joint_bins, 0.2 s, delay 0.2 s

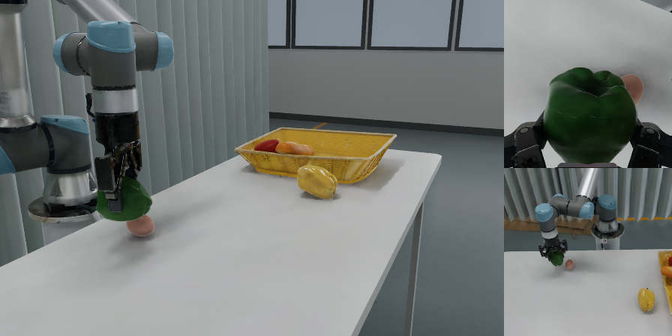R joints 105 -97 -110 -63 90 145, 518 3 93, 0 0 -100, -77 63 0, 73. Camera 1364 -224 393, -83 49 -27, 51 86 0

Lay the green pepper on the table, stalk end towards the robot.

119 121 132 131 128 155 95
